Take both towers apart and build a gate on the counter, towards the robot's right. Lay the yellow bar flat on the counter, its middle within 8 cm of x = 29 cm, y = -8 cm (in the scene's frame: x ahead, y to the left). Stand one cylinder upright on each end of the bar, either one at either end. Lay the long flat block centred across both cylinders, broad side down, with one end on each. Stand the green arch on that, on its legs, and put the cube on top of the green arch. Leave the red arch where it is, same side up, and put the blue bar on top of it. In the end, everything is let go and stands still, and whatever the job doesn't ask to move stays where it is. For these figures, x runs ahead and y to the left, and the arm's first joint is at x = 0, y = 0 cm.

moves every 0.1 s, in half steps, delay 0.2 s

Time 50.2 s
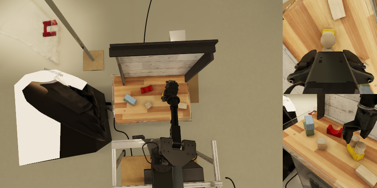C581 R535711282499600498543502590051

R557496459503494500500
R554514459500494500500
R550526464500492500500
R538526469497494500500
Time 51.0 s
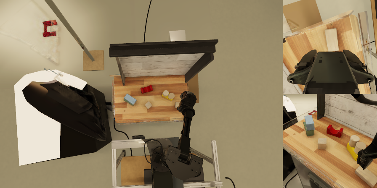C581 R552714270500600501527499596051

R506514492497496500500
R504516495499492502500
R505518494499492502500
R505516494500494500500
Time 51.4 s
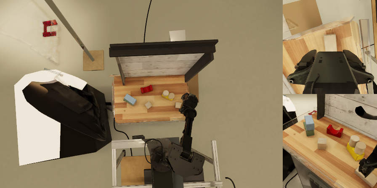C581 R554717269500600500522500598051

R503514497500492500500
R501516496500488500500
R501516496500488500500
R500510497
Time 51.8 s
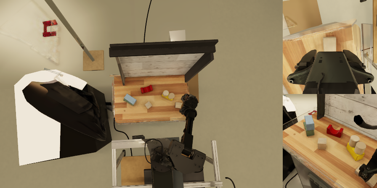C581 R554720269500600500515500599051

hold
hold
hold
R500508500
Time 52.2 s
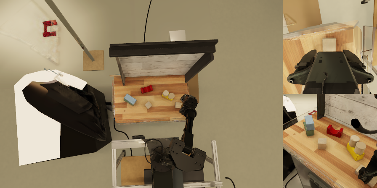C581 R554721268500600500513500599051

R500514500
R501520498
R500524497
R500520497497500500493
R498516496497502500493
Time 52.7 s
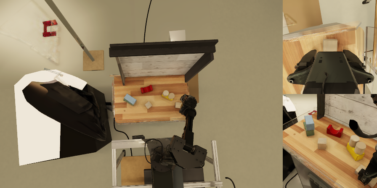C581 R555724269500600501513499599051

R498508499500500500471
R498502499499500502475
R500500500500500500487
R500500500500500500492
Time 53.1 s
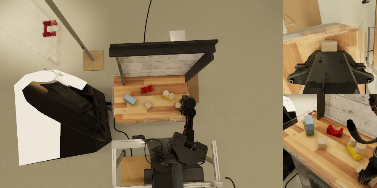C581 R555726268500600500513500599029

R500500500500500500492
R500500500500500500492
R502486504
R504472511504500498490
R504460511
R502452507
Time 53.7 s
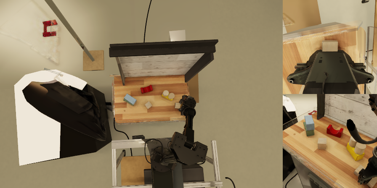C581 R554726268499600498513502599029

R504464508
R504482508
R503492505
R502494504
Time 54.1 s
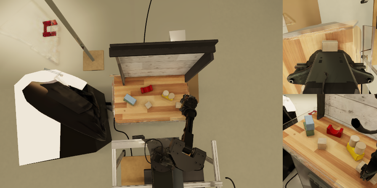C581 R554721268499600499513501599029

R502494504
R503494503
R502496501
hold
hold
